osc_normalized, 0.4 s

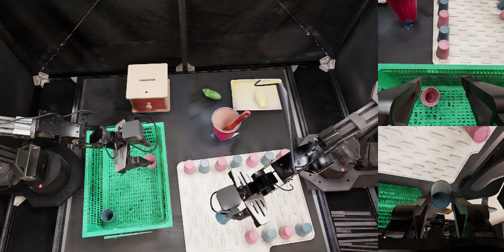R -170 -105 162, -23 46 -86, -93 -37 5, 31. L 13 123 157, -1 -68 -73, -100 -6 7, 52. Camera -305 1 968, 45 0 -90, -5 -100 -2

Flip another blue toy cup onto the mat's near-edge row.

[-0.293, -0.089, -0.378, -0.599, -0.284, -0.144, 0.06, 0.045, 0.062, -0.185, 0.643, -0.167, -0.322, -1.00]
